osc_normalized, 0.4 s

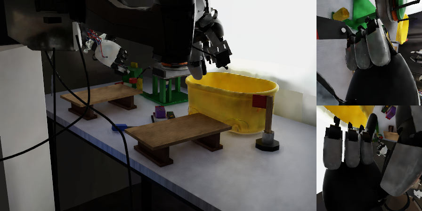R 315 -179 212, -16 31 -94, -88 -48 -1, 40, tips 33 106 75, 35 42 81, 22 77 10, 38 76 -3, 52 74 -17. L 450 420 107, 43 21 -88, 18 -97 -15, 54, tips 31 -108 76, 32 -28 79, 21 -71 12, 36 -70 -1, 51 -70 -13. Camera -400 -886 438, 60 74 -30, 78 -63 0

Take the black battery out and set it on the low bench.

[0.000, 0.000, 0.000, 0.000, 0.000, 0.000, 0.04, 0.000, 0.000, 0.000, 0.000, 0.000, 0.000, 0.000, 0.000, 0.000, 0.000, 0.000, 0.000, 0.000, 0.000, 0.000, -0.181, -0.223, 0.064, 0.004, 0.004, -0.104, 0.78, 0.000, 0.000, 0.000, 0.000, 0.000, 0.000, 0.000, 0.000, 0.000, 0.000, 0.000, 0.000, 0.000, 0.000, 0.000]
